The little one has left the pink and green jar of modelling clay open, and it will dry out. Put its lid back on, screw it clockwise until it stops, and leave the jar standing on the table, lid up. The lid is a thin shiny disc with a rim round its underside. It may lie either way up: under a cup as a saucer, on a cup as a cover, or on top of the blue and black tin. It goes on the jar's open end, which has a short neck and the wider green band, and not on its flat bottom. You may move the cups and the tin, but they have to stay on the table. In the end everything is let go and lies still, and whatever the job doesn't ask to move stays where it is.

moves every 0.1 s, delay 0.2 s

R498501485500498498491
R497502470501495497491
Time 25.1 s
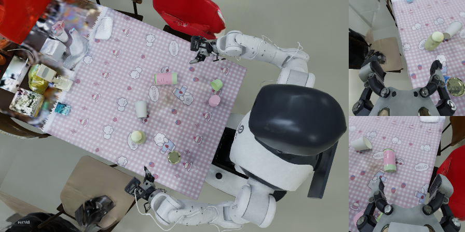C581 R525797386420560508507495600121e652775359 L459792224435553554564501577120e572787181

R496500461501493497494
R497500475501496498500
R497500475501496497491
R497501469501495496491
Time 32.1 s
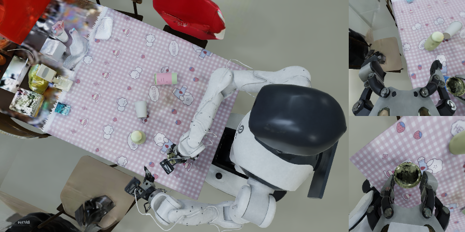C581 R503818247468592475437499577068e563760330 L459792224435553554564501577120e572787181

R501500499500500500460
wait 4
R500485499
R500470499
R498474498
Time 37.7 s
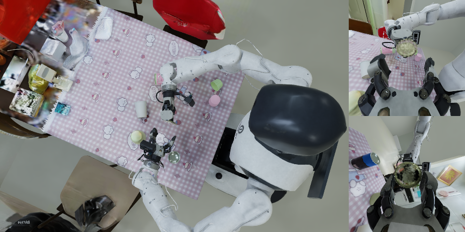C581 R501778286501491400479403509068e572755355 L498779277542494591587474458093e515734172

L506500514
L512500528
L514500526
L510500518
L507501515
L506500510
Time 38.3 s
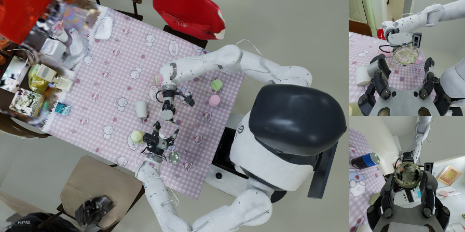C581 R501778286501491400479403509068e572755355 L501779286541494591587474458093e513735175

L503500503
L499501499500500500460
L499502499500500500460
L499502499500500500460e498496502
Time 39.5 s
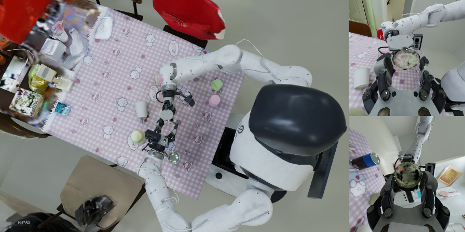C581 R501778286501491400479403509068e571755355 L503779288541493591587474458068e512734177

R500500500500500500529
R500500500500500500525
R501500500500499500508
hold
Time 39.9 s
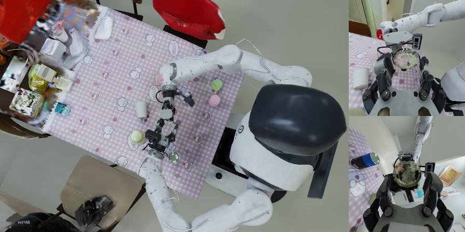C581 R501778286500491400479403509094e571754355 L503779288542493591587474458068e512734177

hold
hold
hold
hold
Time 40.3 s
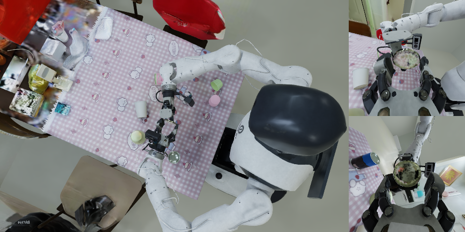C581 R501778286501491400480403509095e571754355 L503779288542493591587474458068e512734177

R506500514
R511500528
R513501537
R509501522
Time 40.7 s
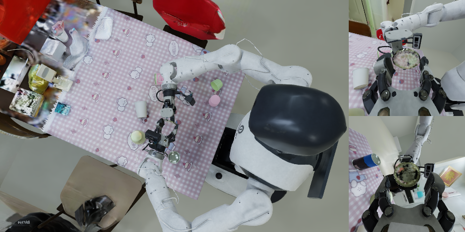C581 R503778289502490400479403509095e572754356 L503779288542493591587474458068e512734177

R502508518508498501500 L494501488497498499490e500489494
R498513520515496503500 L488502476494496498490e504483484
R494516528519496504500 L490504480489493496490
R494517530520496503500 L496504492486490495490
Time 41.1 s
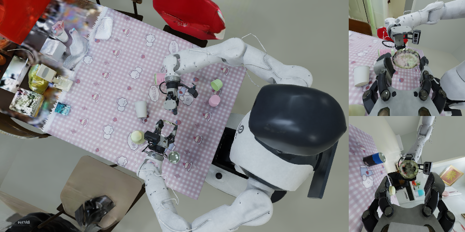C581 R505780299501501400481402499095e575749362 L500780284539496592588471462068e513731174

R494517529520496503500 L501503497485490495490
R494516527520496503500 L500503496485490494490
R495516527520496503500 L500503497486490494490
R495516527520496503500 L500503497486490495490
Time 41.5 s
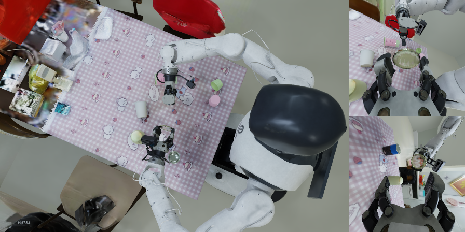C581 R503787309504529405486406470095e571739363 L498782281524514596589458484068e516723167

R494516527520497503500 L500503497485490495490
R494515527520497503500 L499503497485490494490
R494515527520498504500 L499502497486491494490
R494515527520498504500 L499503497486490495490
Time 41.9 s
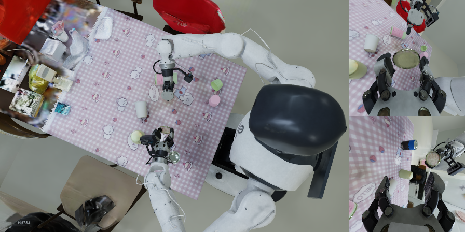C581 R501794320507555417491417444095e568732361 L496784280511534593586449509068e518717163

R496515526520497503500 L499503497486490495490
R496515526520497503500 L500503498486490494490
R496515525519497503500 L499503498485490495490
R496515526519498503500 L500503499485491495490e496496506
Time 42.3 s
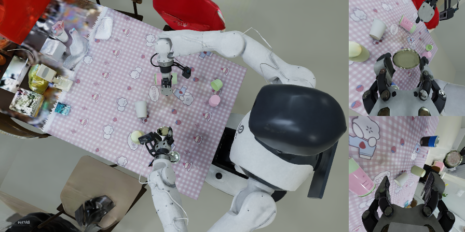C581 R499801330505577436497436423095e567726360 L494787278500552585578446533068e519713163

R496515526520498503500 L500502499486491495490e495497508
R496514526520497503500 L500503499486490494490
R496514525520497503500 L501503499485491494490
R496515525520497503500 L499502500486491495490
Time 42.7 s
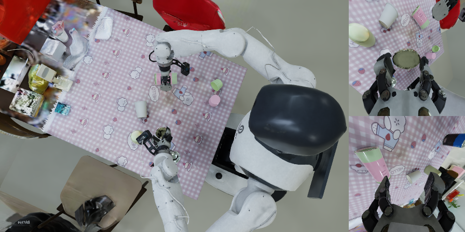C581 R497808341503592460502460408095e566721359 L492789277493570571566450557068e517711166

R497515525519497503505 L497503499486490496490
R497515525519497503505 L497504498485490495490
R499509515512498501500e496493492 L498501501491495497490
R500511508507498501500 L497500501494496498490
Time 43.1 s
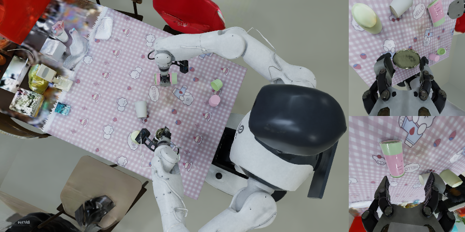C581 R495815352499599487506487401098e565717357 L492792275490584553552459575068e514708173

R498514510507499501500 L498502498493495498490
R500515510507499500500 L499501500492496498490
R500514507506499501500 L499501501494496498490
R501509505503499501500 L499500501496498499490
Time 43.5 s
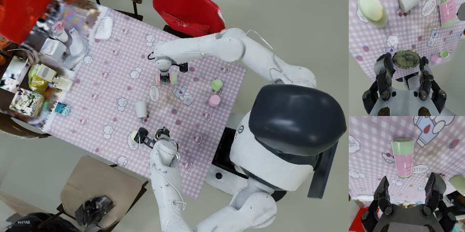C581 R495819355498600497507497400099e563717354 L491792275490590543545466582068e512706178

R502505501 L499502499492495497490
R501503500 L498504497487491495490
R501502500 L496503498485490495490
L496503498485490495490
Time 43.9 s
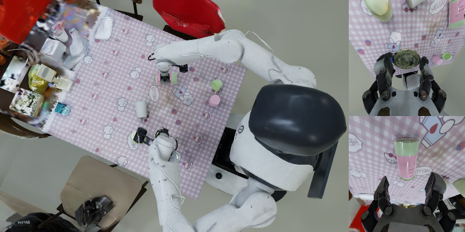C581 R495821356497600500508500400099e563718354 L490793274491594534538472588068e510705184

L496504498485489495490
L496505497485489495490e499485542
L497503499491494497490e501487529
L495500499496499501490
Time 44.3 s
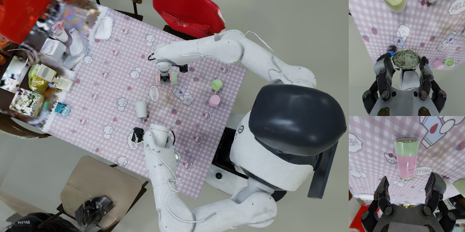C581 R495821356497600500508500400099e563718354 L489796273497599510519491598068e508702197

hold
hold
hold
hold
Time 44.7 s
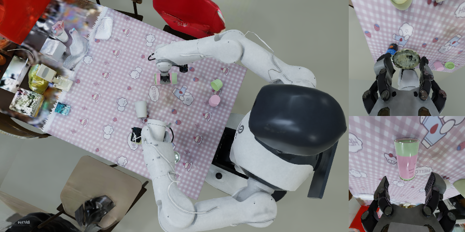C581 R495821356497600500508500400099e562719353 L488796273496600506518494598068e508700202

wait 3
R501515501
R501530502501501499500
R503532501
R502532500 Le504486508
R500534502 Le506482510
R501531501 L497499499
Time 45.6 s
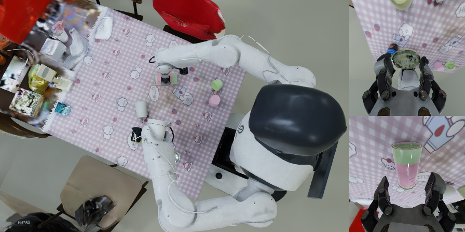C581 R495833356498600501508501400099e561727351 L489796273497600507518494598068e508698203

R501525500
R500513501
R500505501 Le503492504
R499499501500500500460 Le503492504
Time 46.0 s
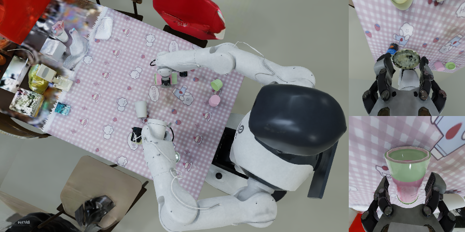C581 R496843357499600500508501400099e561736348 L488796272496600506518495598068e510695206

R498498501500500500460 L498499499
R499499500500500500460
R500500500500500500460
R500500500500500500460
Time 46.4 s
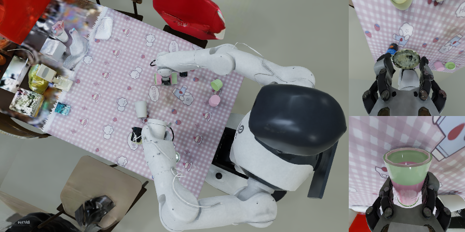C581 R496843357499600501508501400074e561737348 L488796273496600506519495598068e510693207

R500499500500501500460
hold
hold
hold
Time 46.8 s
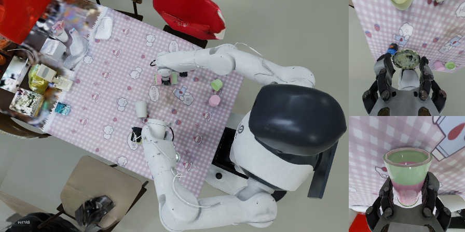C581 R496843357499600501507501400074e561736348 L488796273496600506519495598068e510693207

hold
R499491500
R499482500
R498484502501516501490
R498492502501533501490 Le506487510
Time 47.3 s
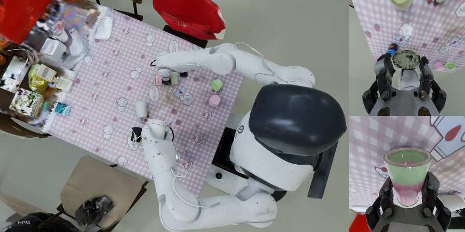C581 R496840356499600500507501400074e561735349 L488796273496600506519495598068e511692207

R499498499500539501490 Le507484513
R498499499499539501490 L497499498
R499500499499539501490 L499500498
R499500500500539501490
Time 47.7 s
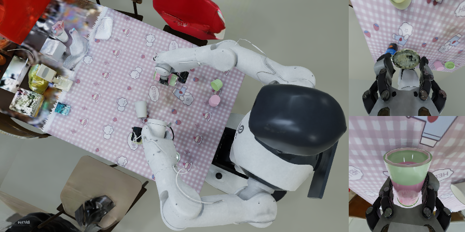C581 R494838357499600502456502410074e561733351 L488796273496600506518494598068e512689210

R499500500500539500490 Le506490509
R499500499499539500490 Le507488511
R499500500499540501490 L499500499
R499500500500540501490
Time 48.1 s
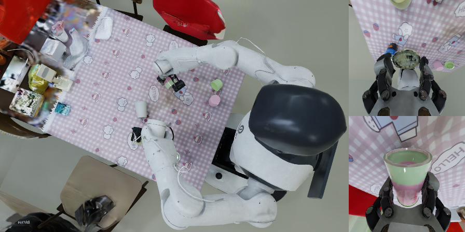C581 R493838357501600503414502449074e563735352 L488796273496600507518494598068e513688211

R499500499499539501490
R499498504502543500490e490487486 Le504493507
R499496508503550499490e494493492 Le505492508
R501496508503556499490e498499496 L498500498
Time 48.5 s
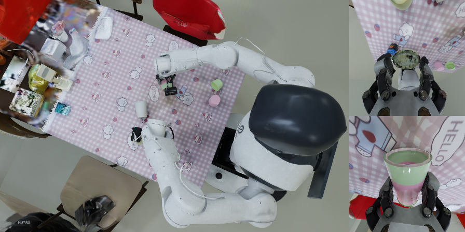C581 R492839356500600500400500491074e563736352 L489796273497600507518494598068e514686213

R503497505502559498490
R506498502500561497490
R509499499498561496490
R511500499498556496490 Le504494506
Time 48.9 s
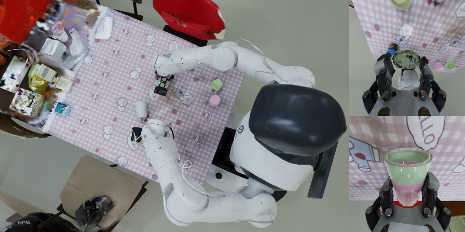C581 R489838360498600503408497538074e562735351 L488796273496600506518494598068e515685215

R504496485494532504490 Le505494507
R498491473491513513490
R499486467490506516490
R499485469491506517490
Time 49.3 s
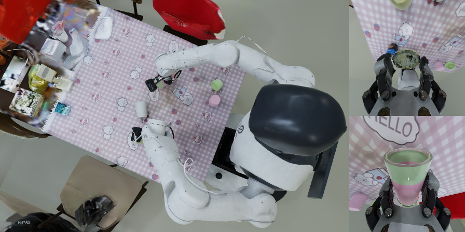C581 R492837356493600496448500586074e566734357 L488796272496600506519494598068e516683216

R499487468491506517490
R499488467491506516490e525502524
R499489467492506516490e523508520
R499491466492507517490 Le503496504
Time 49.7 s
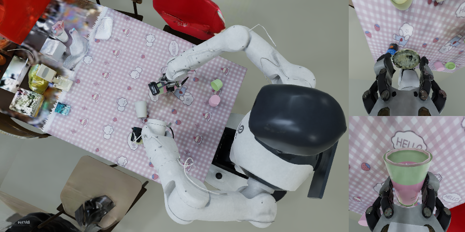C581 R491832344468594487457498590074e575729369 L488796273496600506519494598068e516683217

R500493465493507517490 Le503496505
R500494465493506517490
R501495466493506517490
R501496467494506517490
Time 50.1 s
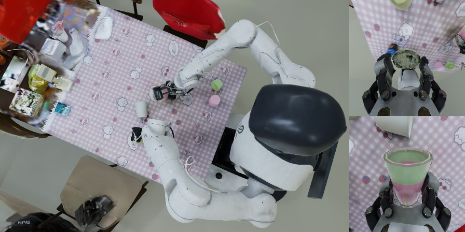C581 R490828331444581483467497594074e582734374 L488796273496600506519494598068e517683218

R501498466495506518490
R501498465495506518490e507538493
R502500464495506517490e506542488
R501500463495507517490
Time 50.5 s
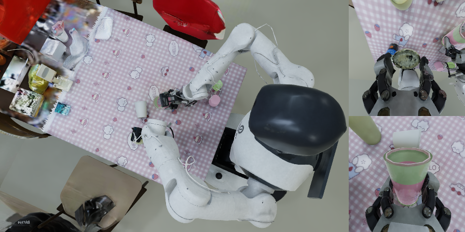C581 R489826319423562485478495597074e585744373 L488796273496600506519494598068e517682218

R501501463496506517490
R500501464497506518490
R500503467497507518490
R501504466498507518490
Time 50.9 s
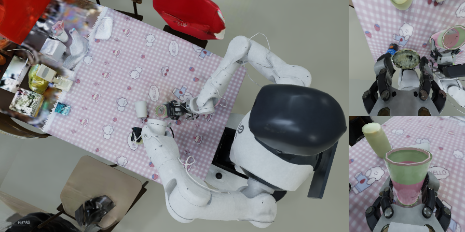C581 R489825306408539491488495599074e586761364 L488796273496600506519494598068e517682218

R501506466499507517490
R501506466499507517490
R501506475499505513490e513533457 L505507512
R501508483499504508490e513524467 L510515524
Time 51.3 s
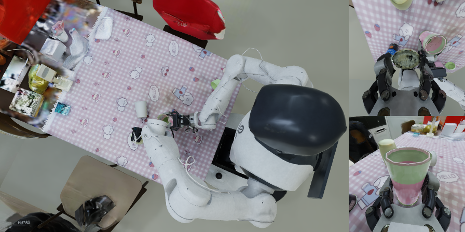C581 R489825293401513500499496600074e588776350 L488796273496600506519494598068e517683219

R500507491499504506490 L513519527
R500503492500502505490 L510514520
R500503495 L506514513
R499504499 L503515509
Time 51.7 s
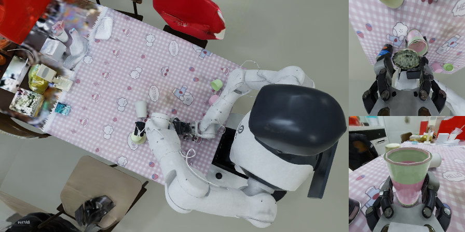C581 R489827288400504504504497600074e591784338 L492802281496600506519495598068e516687225

R499503499 L503515506e500508512
R500503499 L503512506e502505511
R500503499 L501509504
R500504500 L501508503
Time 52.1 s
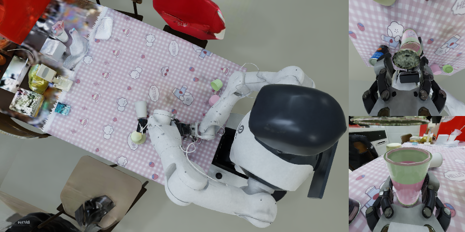C581 R489828288400503504504496600074e591785336 L493807284496600506519494598068e516691229

R501505500 L501507503
R501505500 L502507503
R501506500 L502507503
R501506500e506504495 L501506503
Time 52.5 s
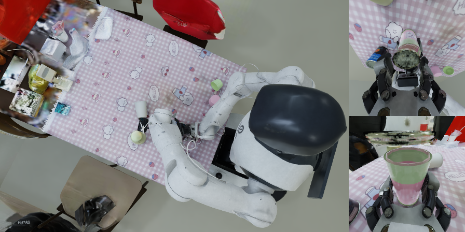C581 R489828287400502504504496600074e591786335 L493810285496600506519495598068e516693231

R501506500e506504496 L501504502
R502506501
R502506501
R502506501
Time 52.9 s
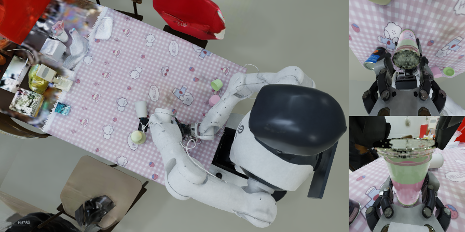C581 R489828287400501504504496600074e592786334 L494811286496600506519495598068e516694232

R502506501
R502506501
R502506501
R502506501
R502505501
R502505501
R502505501
R502505501
R502505501
R501505501 L498502501
R502505501 L497504502
R502505501 L498504502
R502505501 L499506500
R502505501 L499507499
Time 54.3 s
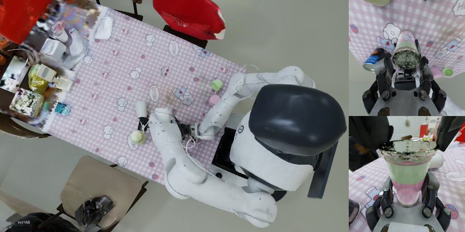C581 R489828287400501504504496600074e592786334 L493812287496600507518494598068e515695232

R502505501 L500508498
R501505501 L502506499
R502505501 L501504501
R502505501 L501501500500501501519
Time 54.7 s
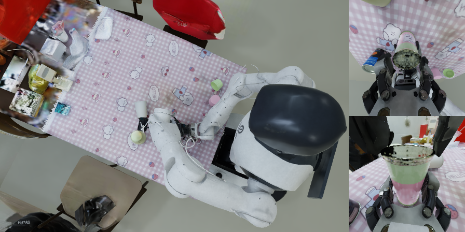C581 R489828287400501504504496600074e592786334 L493814287496600506518494598068e515696233

R502505501 L501501500500501501519
R502505501 L501501500500501500517
R502505501 L501500500499500500505
R502505501
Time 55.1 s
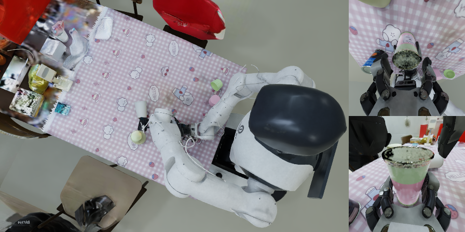C581 R489828287400501504504496600074e592786334 L493815287495600507519494598085e515697233

R502505501
R502505501
R502505501
R502505501
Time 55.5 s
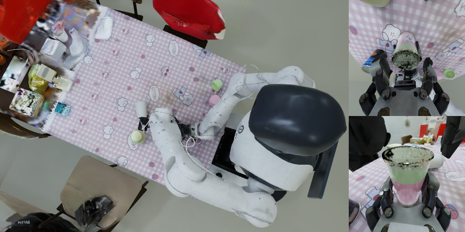C581 R489828287400501504504496600074e592786334 L493815287495600506519495598086e515697233

R502505501
R502505501
R502505501
R502505501
R502505501
R502505501
R502505501
R502505501
R502505501
R502505501
R502505501
R502505501 L500500500501490500500
R502505501 L500500500501480500500
R502505501 L502501497500487499500
R502505501 L503501496500497499500
R502505501 L503501497500500499460
R502505501 L501500499500500500460e503496504
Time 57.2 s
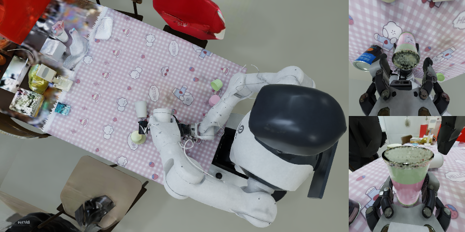C581 R489828287400501504504496600074e592786334 L493815286494600505502495600086e514697232

R502505501 L500500500500500500460e503496504
R501505501 L500500499500500500460
R501505501 L501500499500500500460
R502505501 L501500499500500500460
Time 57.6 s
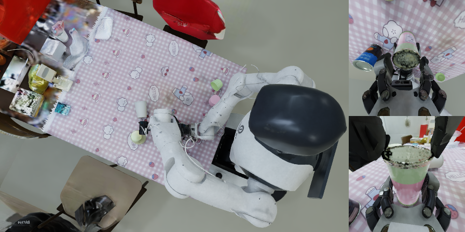C581 R489828287400501504504496600074e592786334 L493815286494600505501495600069e515697232

R502505501
R501505501
R501505501 L501500499500522499490
R502505501 L501500499500544499490
R502505501 L500500499499552500490
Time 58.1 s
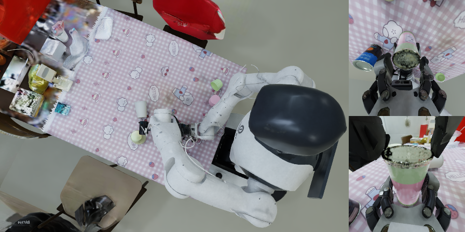C581 R489828287400501504504496600074e592786334 L493815286495600507514494599069e515696233

R501505501 L500500499499552500490e503499505
R501505501 L500500499499552500490e500501501
R502505502 L501500499499551500490
R502505502 L500500499499551500490
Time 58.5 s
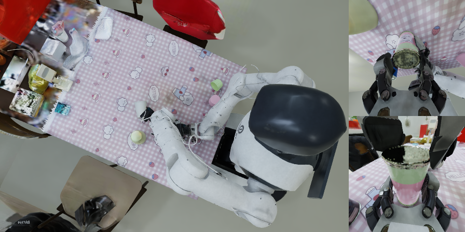C581 R489828287400501504504496600074e592786334 L494815286500600508580495560069e517695236

R502505501 L500500499499552500490
R502505501 L500501498499552500490e497503497
R502505501 L501502496498552500490e494505493
R502505502 L500503495499551499490
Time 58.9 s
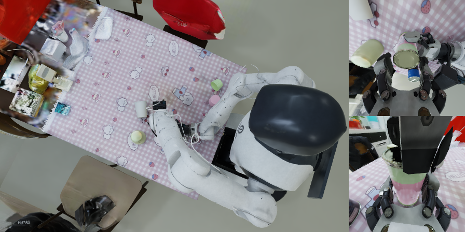C581 R489828287400501504504497600074e592786334 L496814287505600505599496488067e518694237

R502505502 L499503494498552500490
R502505502 L498503493498551501490
R502505502 L497503494499551501490e490509486
R502505501 L497503495499530501490e491509487
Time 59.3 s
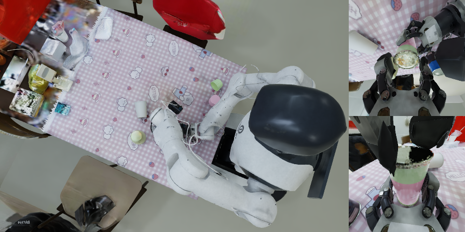C581 R489828287400501504504497600074e592786334 L497814285508600500563495423067e517695234

R502505501 L498503497500511500490
R502505502 L499503498
R502505502 L499503498
R502505501 L499503498
